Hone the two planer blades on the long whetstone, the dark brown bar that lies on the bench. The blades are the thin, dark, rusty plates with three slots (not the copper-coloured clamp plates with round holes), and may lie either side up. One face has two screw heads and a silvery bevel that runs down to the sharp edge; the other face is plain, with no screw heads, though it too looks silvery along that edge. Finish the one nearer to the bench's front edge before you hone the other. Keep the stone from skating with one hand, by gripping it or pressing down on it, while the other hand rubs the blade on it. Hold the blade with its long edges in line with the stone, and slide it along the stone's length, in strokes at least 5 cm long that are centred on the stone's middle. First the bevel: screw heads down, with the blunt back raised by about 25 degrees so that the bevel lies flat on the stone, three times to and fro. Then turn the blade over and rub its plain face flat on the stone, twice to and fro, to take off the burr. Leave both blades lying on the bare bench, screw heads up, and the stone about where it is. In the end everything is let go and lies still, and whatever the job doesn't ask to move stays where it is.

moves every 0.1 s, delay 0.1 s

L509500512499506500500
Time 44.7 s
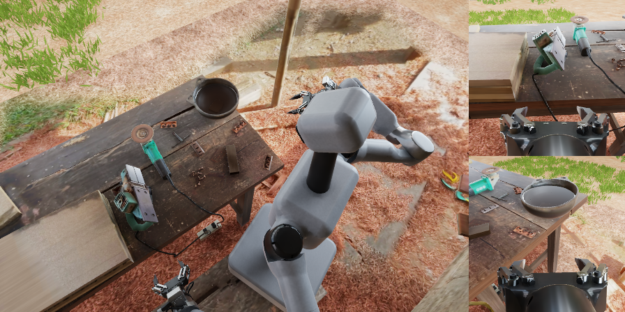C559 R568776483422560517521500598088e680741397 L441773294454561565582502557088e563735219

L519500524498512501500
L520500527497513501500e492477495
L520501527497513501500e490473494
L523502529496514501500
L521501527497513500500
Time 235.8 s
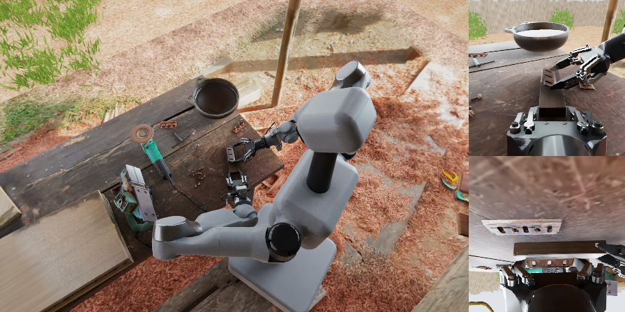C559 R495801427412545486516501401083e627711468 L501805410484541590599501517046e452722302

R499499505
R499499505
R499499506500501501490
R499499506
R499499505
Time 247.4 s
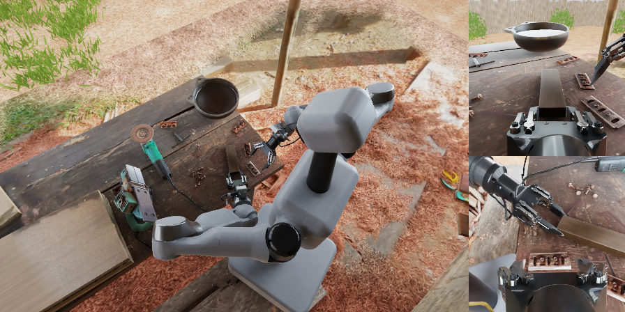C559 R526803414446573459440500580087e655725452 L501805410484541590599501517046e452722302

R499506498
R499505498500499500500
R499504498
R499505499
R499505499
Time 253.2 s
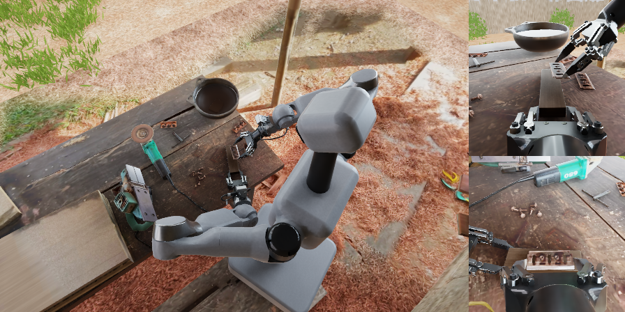C559 R502798429431570481475502597083e637717464 L501805410484541590599501517046e452722302

R493502504501503499490
R493502504501503500490
R493502505500503500490
R494502504500503499490
R494501505
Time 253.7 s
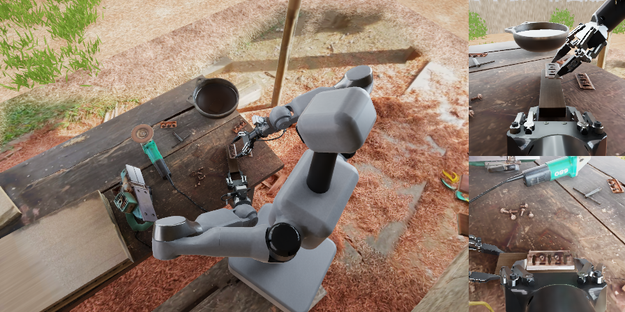C559 R499799431431571486481501598083e633716466 L501805410484541590599501517046e452722302

R496500502
R498502501
R499503500
R500505501
R500506501
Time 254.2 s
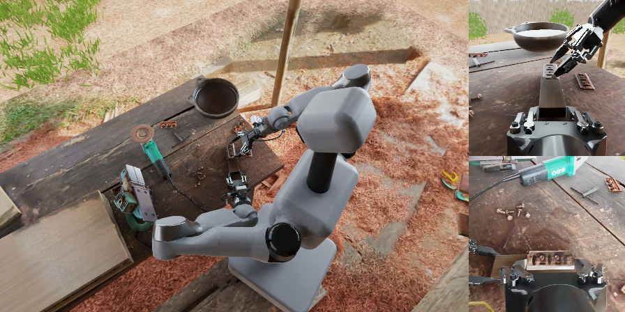C559 R499800432431571486481501598083e631715467 L501805410484541590599501517046e452722302

R499505500
R499504500
R500504500
R500505501
R500504501
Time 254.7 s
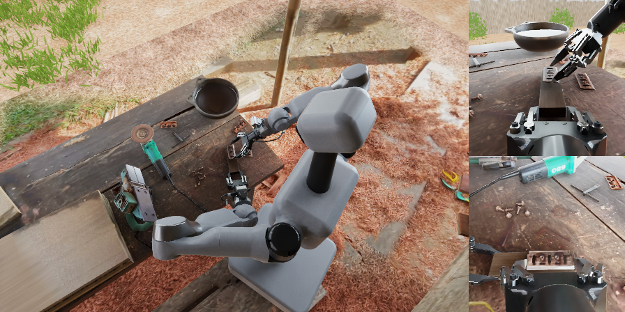C559 R499803432431571486481501598083e630715468 L501805410484541590599501517046e452722302

R499504501
R499504500
R500504500
R500503500e496495501
R500502500e496495501
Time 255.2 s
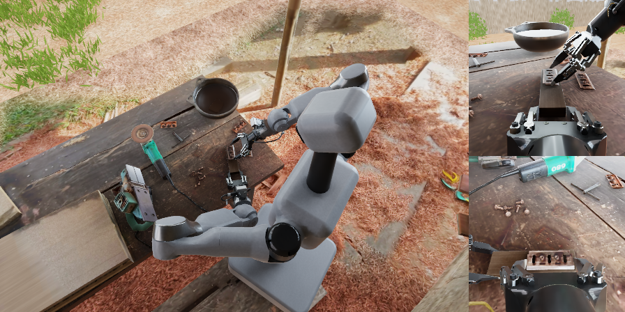C559 R498804432431571486481501598083e629715468 L501805410484541590599501517046e452722302

R501502500
R501502500
R501502500
R501502500
R501502500
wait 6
R502501494500501500505
R503501488
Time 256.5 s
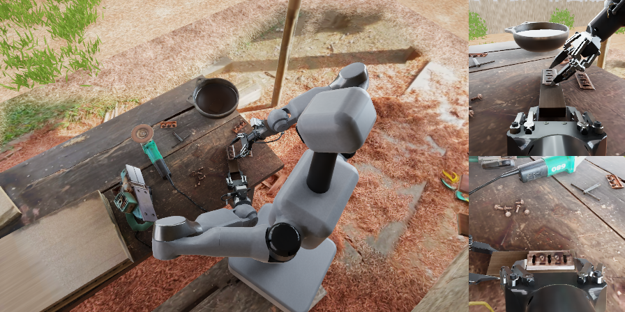C559 R498804432431571487482500598083e628714468 L501805410484541590599501517046e452722302

R503501488
R503501484
R503500483
R503501484
R503501484
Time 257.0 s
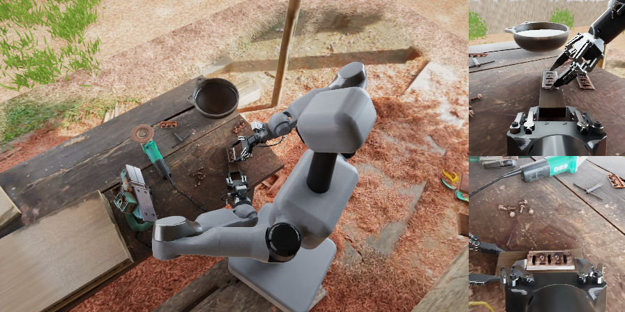C559 R499804427431571488483500599083e627713469 L501805410484541590599501517046e452722302

R503500484
R503500484499499501500
R503500484
R503500484
R503500485
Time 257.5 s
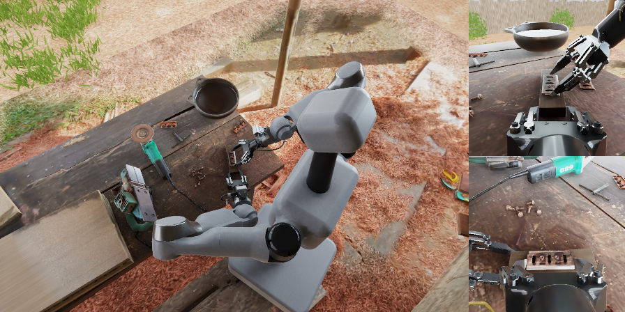C559 R500804422430570488483500599083e624713469 L501805410484541590599501517046e452722302

R503500485
R503500484
R503500485
R501500496
R499500507499499501500
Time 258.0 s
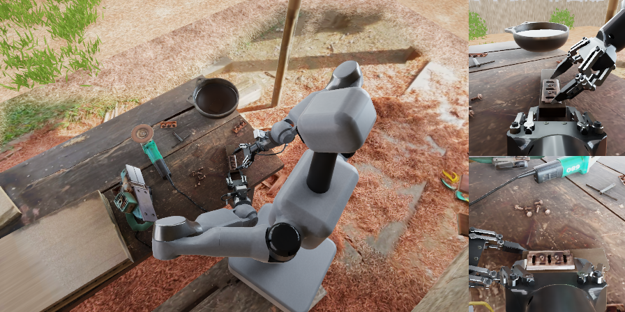C559 R501804417430570488483500598083e622713470 L501805410484541590599501517046e452722302

R499500509
R499500514
R498500517
R498500515
R497500515
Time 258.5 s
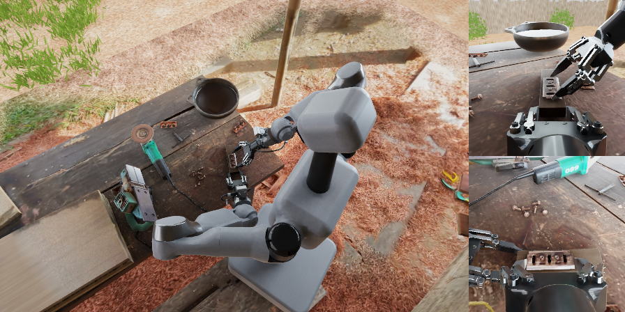C559 R500804421429569486481501598083e626714469 L501805410484541590599501517046e452722302

R497500516
R498500515
R498500516501501501500
R497499516
R497500515
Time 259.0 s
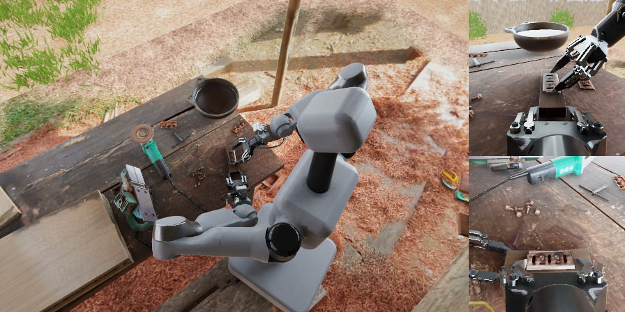C559 R499804426429569485481501598083e628714468 L501805410484541590599501517046e452722302

R498500515
R498499516
R498500516
R499500504501501501500
R501500493
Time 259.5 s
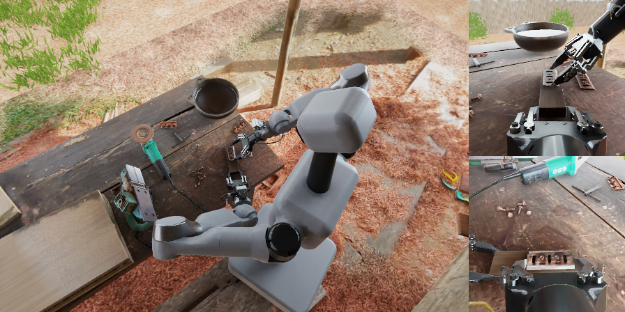C559 R498804431429569486481501598083e629715468 L501805410484541590599501517046e452722302

R502500491
R503500486
R503500484499499501500
R502500484
R502500486
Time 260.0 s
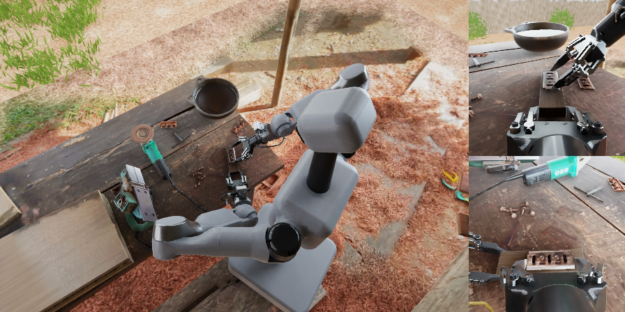C559 R499804427427568487482500598083e629715468 L501805410484541590599501517046e452722302

R503500484
R503500485
R502500485
R502499483
R502500485
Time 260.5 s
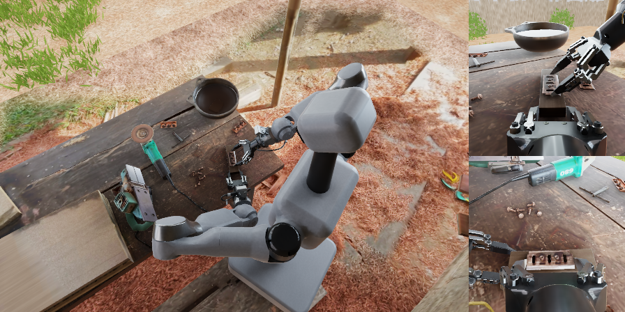C559 R500804422427568487482500598083e627714469 L501805410484541590599501517046e452722302

R503500485499499501500
R503499484
R503500485
R501499496
R499499508
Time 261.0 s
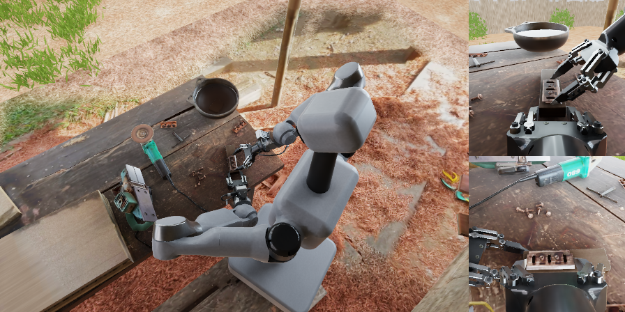C559 R501804417427567486482500598083e625714469 L501805410484541590599501517046e452722302

R499499510
R497500515
R497500516500501501500
R497500515
R498500515
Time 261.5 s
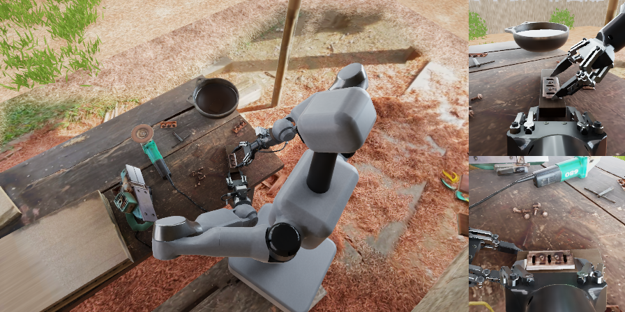C559 R500804421427566485481502598083e628715468 L501805410484541590599501517046e452722302

R498500517
R498500515
R497500516501501501500
R497500517
R498500516
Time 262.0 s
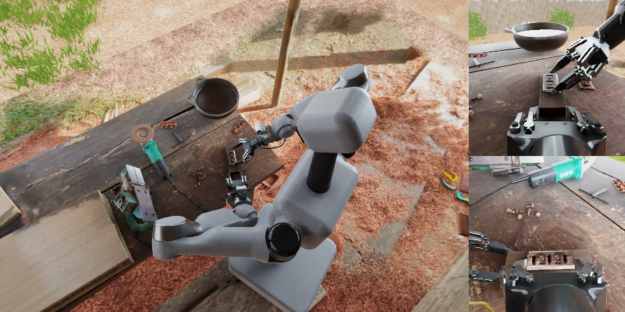C559 R499804426426566484481502598083e630715467 L501805410484541590599501517046e452722302

R498500516
R498500517
R498500516
R499500505
R501500494501501501500
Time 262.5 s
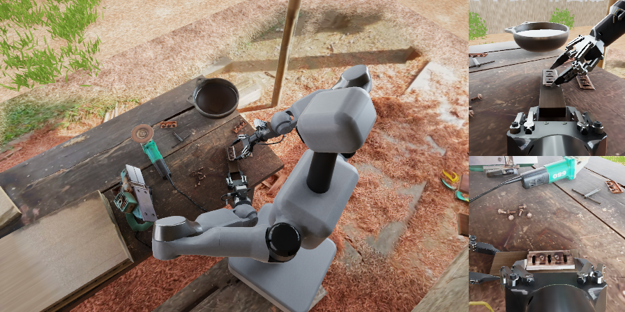C559 R498804431426566486482501598083e631716467 L501805410484541590599501517046e452722302

R501500490
R502500486
R502500486
R503500485
R503500486
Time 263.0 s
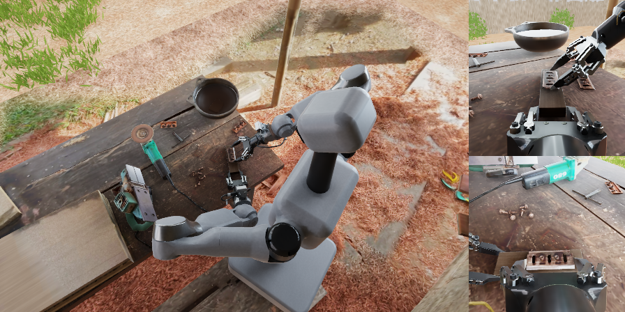C559 R499804427425565487483500599083e630715467 L501805410484541590599501517046e452722302

R502500486
R502500486499499501500
R502500488
R502500490
R502500490
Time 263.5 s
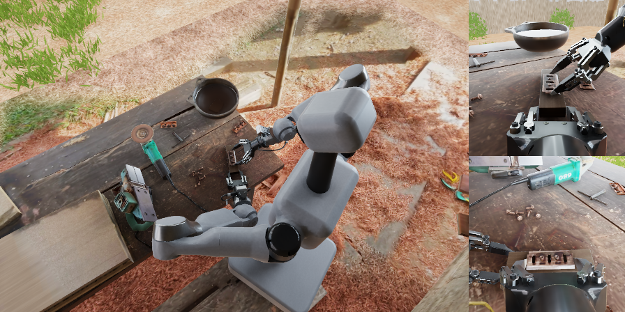C559 R499804424424564487483500598083e629715468 L501805410484541590599501517046e452722302

R502500489
R502500490
R502500490
R502500491
R502500492
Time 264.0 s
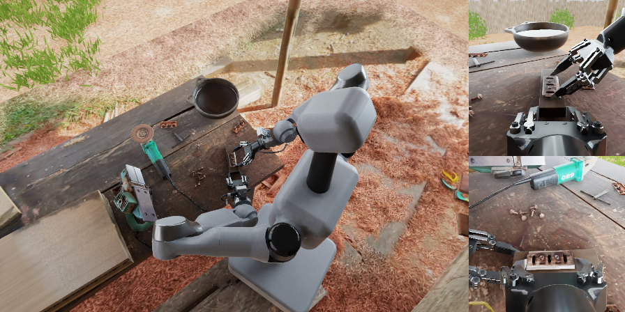C559 R500804421424564487483500598083e628715468 L501805410484541590599501517046e452722302

R501500492
R501500492
R502500491
R502500491
R502500490
